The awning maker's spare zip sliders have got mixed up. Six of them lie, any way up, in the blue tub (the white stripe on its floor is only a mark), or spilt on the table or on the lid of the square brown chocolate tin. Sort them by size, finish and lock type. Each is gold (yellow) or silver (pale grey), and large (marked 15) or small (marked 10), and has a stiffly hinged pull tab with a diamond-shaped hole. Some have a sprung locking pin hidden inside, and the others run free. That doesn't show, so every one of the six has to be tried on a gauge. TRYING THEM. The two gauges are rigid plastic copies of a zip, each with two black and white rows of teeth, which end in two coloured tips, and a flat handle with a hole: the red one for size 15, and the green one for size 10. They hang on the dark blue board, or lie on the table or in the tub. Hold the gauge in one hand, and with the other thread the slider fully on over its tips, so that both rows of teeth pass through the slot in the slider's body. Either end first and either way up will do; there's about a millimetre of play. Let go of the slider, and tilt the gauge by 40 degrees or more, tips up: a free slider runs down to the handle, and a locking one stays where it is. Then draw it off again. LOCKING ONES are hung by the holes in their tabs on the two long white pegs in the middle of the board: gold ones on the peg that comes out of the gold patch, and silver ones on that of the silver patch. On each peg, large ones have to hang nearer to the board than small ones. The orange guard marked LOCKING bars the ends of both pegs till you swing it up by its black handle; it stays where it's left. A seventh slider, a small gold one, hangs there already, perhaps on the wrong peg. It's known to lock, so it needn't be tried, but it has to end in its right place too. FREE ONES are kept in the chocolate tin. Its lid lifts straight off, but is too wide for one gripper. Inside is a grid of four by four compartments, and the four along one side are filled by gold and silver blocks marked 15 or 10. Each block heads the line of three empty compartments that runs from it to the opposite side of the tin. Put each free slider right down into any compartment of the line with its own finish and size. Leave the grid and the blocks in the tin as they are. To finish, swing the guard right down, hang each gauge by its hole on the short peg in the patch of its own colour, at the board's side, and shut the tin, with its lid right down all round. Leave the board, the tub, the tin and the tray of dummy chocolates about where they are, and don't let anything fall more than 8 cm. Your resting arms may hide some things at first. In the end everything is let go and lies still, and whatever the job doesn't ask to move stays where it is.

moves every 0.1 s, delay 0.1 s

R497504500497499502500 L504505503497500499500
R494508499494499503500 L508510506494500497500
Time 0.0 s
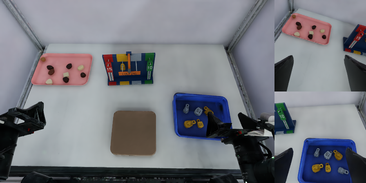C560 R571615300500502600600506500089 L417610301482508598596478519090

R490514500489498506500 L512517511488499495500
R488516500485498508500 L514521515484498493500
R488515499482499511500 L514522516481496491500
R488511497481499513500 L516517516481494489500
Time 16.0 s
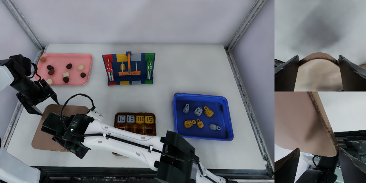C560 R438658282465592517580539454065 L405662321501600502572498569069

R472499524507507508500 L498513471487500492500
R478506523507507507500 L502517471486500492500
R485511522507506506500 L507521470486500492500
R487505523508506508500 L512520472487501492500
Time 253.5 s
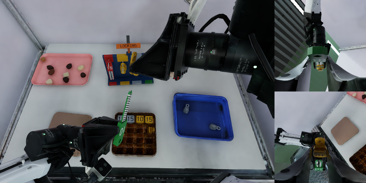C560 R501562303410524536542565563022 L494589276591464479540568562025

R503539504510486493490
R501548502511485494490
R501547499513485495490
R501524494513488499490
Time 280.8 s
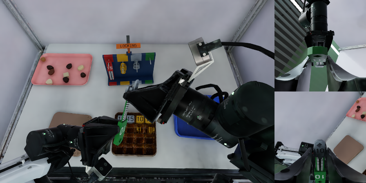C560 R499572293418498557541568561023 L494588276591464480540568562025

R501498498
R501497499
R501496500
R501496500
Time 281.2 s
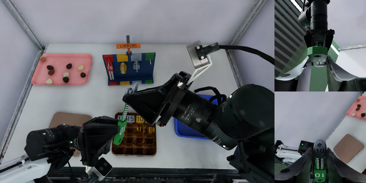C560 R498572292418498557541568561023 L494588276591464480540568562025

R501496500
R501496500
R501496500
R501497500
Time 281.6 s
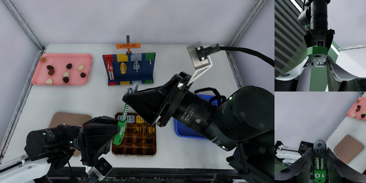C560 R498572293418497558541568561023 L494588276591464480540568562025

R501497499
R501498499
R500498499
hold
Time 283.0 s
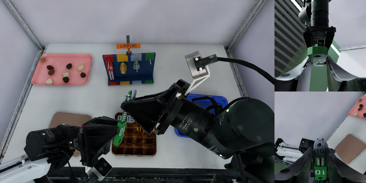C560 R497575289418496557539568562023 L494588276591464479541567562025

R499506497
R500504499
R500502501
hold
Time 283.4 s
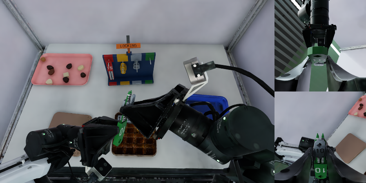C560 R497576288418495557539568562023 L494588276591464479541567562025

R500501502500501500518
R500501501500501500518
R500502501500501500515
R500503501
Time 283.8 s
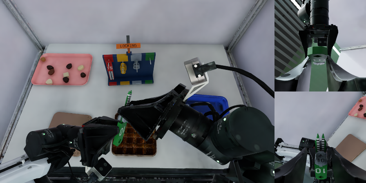C560 R497576288419495558539568562039 L494588276591464479541567562025

R500503501
hold
hold
hold
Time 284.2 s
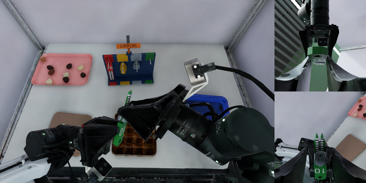C560 R497576288419495558540568562040 L494588276591464479541567562025

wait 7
R500501499499498498500
R499503499498496496500
R498504497496492492500
R496505496494488489500
R495504495492485486500
R493508491490482484500
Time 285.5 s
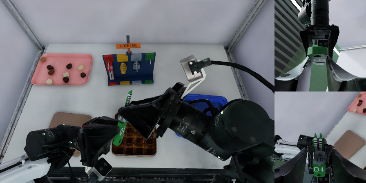C560 R497577288416501555541568561040 L494588276591464479541567562025

R493513488489479482500
R493516486488478481500
R496514487490482485500
R499511487493487490500
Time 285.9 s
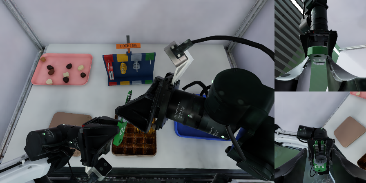C560 R495578288411517541541567562040 L494588276591464479540567562025

R502508488495492494500
R503502492497495497500
R502498495499497499500
R502496497
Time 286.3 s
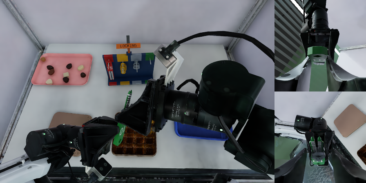C560 R494581286409525534541568561040 L494588276591464479540567562025

R501495498
R501496500
R500498500
hold
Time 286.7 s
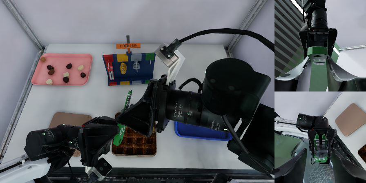C560 R495580285408524532540568562040 L494588276591464479540567562025

R499502501
R499502501
R499502501
R499502501
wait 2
R500501501500500500460
R500501501500500500460
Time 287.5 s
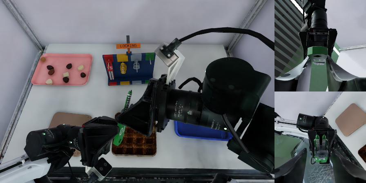C560 R495580285408525532540568562034 L494588276591464479540567562025

R500501501500500499474
R499500500500500500479
R499500500500500500479
R499500500500500500479
R501495504500500500507
R503491508501501501500
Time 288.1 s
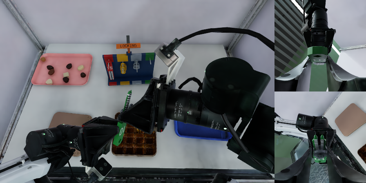C560 R495580285409525532540568562022 L494588276591464479541567562025

R505483514
R508476518 L500501498
R510471520 L500501497
R510472519 L500501497
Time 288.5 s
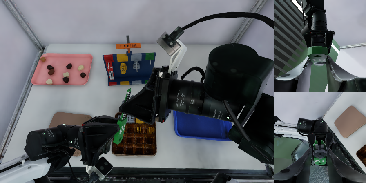C560 R496576290409525533541568561023 L494588277591463481540568562025

R510474517 L500501496
R509476516 L500501496
R508480513 L500501497
R507484510 L500501497
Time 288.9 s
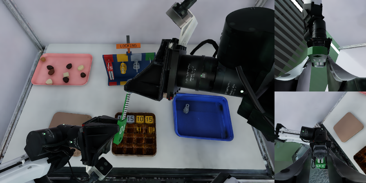C560 R499567297409523535541568561023 L494588276591464480540567562025

R506490504
R505492499
R504492498 L499499502
R504492498 L499499502
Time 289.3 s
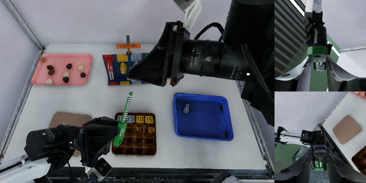C560 R500564301409523535541568561023 L495589275591465478541567562025

R504496503501497499490 L499499502
R504501506503496498490 L499499502
R502516511506493496490 L499499502
R499529514509491495490 L499499502
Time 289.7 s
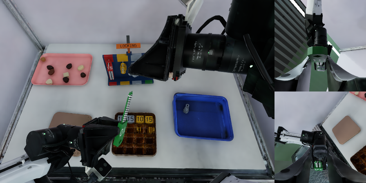C560 R501563303409524533540566563022 L495589275591465478541567562025

R498527510508492496490
R495533509510491497490
R493531507512490498490
R492535508515489499490
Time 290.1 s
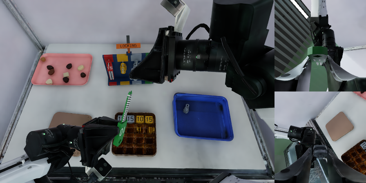C560 R500574307408528528540561568022 L494588275591464479541567562025

R496521504513492500490
R496518501515492501490
R495517498516492501490
R493528498516490500490
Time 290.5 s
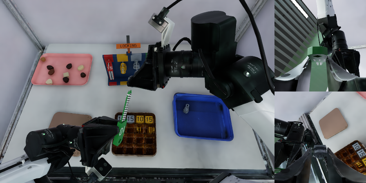C560 R498587310408530524537555575022 L494588276591464479541567562025

R494521496513492501490
R492520494514491501490
R490521492515491501490
R487529489515489500490
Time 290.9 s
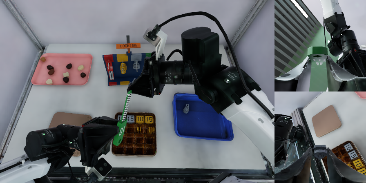C560 R496598312408532521535548581022 L494588276591464479541567562025

R490520489512491501490
R490520489513491501490
R489521490514491502490
R487531488514490501490
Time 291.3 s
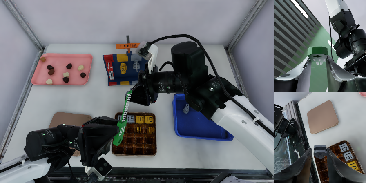C560 R494609311407533517530540586022 L494588276591464479541567562025

R489523488511492501490
R489521490512492501490
R488523492513492501490
R486535492513491500490
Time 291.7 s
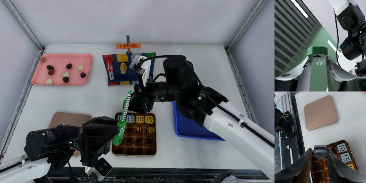C560 R491618308407533513525533591022 L494588276591464479541567562025

R489531492509493499490
R488533494509493499490
R488534495510493499490
R486540494512493499490
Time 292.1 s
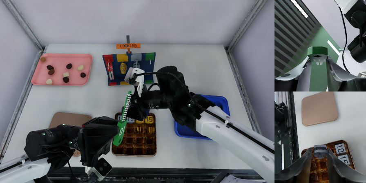C560 R489629307406534509519526595022 L494588276591464479541567562025

R489534494509494499490
R489534496510494498490
R489533498512494499490
R487537497512494499490
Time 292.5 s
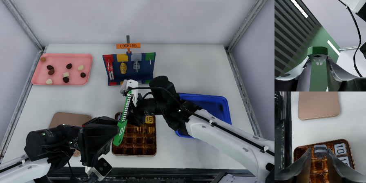C560 R486640305407536505513519597022 L494588276591464479541567562025

R490535495509495498490
R491530496509495498490
R492522498510496499490
R493520498510496500490
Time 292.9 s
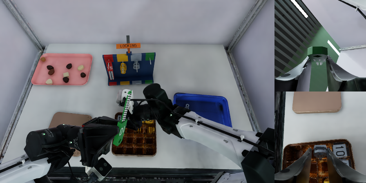C560 R484651304408539503508512599022 L494588276591464479541567562025

R495522496507496499490
R496519496506497499490
R496515497505497499490
R497512496505497499490
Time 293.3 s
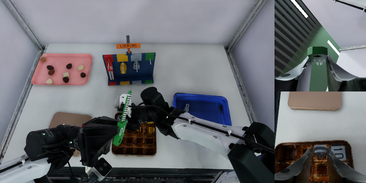C560 R482656305408539502504506600022 L494588276591464479541567562025

R497512495504498499490
R497513495504498499490
R497514494503498499490
R498512494
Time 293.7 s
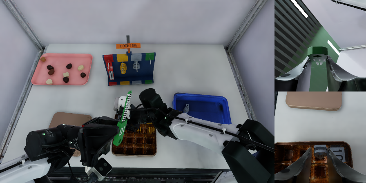C560 R481658305408540501502502600023 L494588276591464479541567562025

R500509495
R500505495
R500505495
R500505494
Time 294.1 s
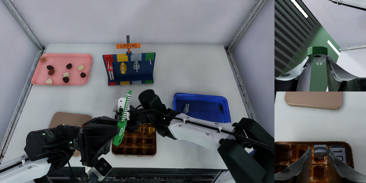C560 R481660305408540501501501600023 L494588276591464479541567562025

R500505494
R500505495
R500502497
hold
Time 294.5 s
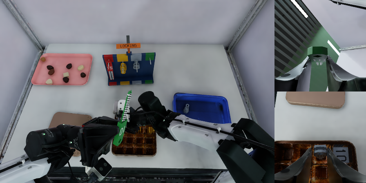C560 R481661303409540500501501600023 L494588276591464479541567562025

hold
hold
R500502500500501501490
R501504501
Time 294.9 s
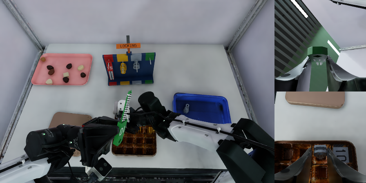C560 R481661303409540501501501600023 L494588276591464479541567562025

R501507501500503502490
R501508502499503502490
R500509502499503502490
R499508503499502502490
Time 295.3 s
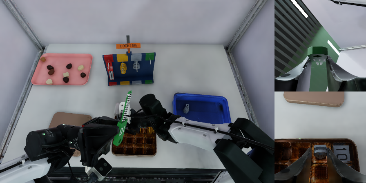C560 R482664303408540502502499600023 L494588276591464479541567562025

R499506503
R499506502
R499507501
R500506502
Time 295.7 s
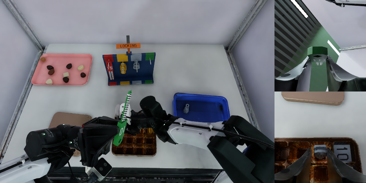C560 R482666304408539503503498600023 L494588276591464479541567562025

R500506501
R500505501497502500490
R500504501
R500503501497501500490
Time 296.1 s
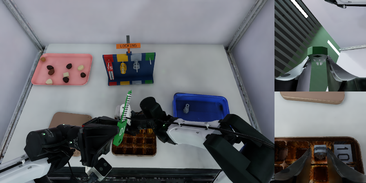C560 R481667304408538503503498600023 L494588276591464479541567562025

R500502500497501500514
R500502500498501500511
R500501500498501500509
hold
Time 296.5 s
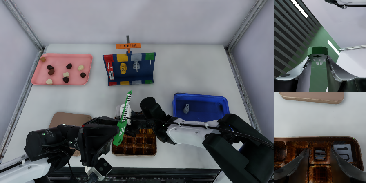C560 R481668304408538504503498600033 L494588276591464479541567562025

hold
R501502500
hold
hold
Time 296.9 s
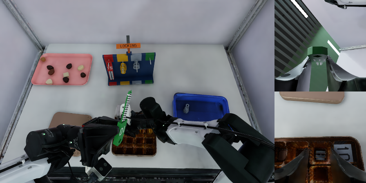C560 R481668304408538504504500600033 L494588276591464479541567562025

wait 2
R501490500
R501480500
R506476502497505498500
R510470505495509497500
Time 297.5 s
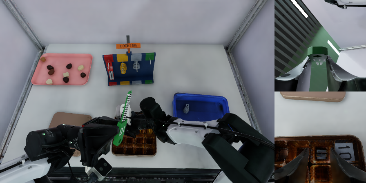C560 R482668303408540503504502600033 L494588276591464479541567562025

R520471510493515495500
R528476514491519493500
R536484516488522491500
R543490518487524490500
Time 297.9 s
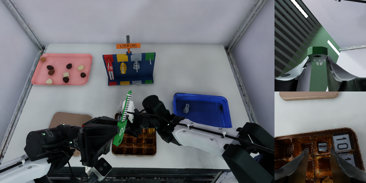C560 R487663304411544511516508598033 L494588276591464479541567562025

R548494517485525490500
R550495515485524490500
R552496513485524490500
R553497511485523490500
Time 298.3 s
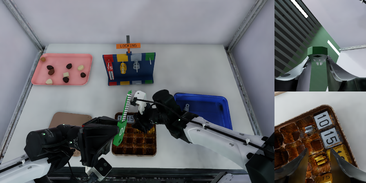C560 R499662309420554524539517590033 L494588276591464479541567562025

R538496506489517492500
R538494506489516492500
R539492507489517492500
R533489508492514494500
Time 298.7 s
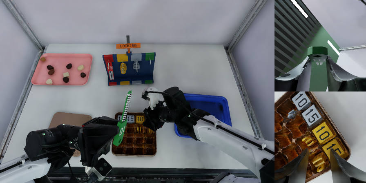C560 R512664311430565530556524579033 L494588276591464479541567562025

R538486512493516494500
R540487510492516494500
R535487508493514495500
R539487510492516494500
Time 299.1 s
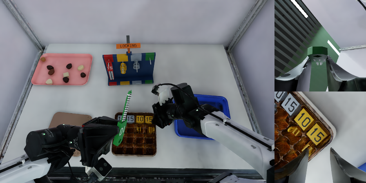C560 R523665314440573533570527566033 L494588276591464479541567562025

R540488508492516493500
R534487507493513494500
R539489509492516493500
R541492507491517493500
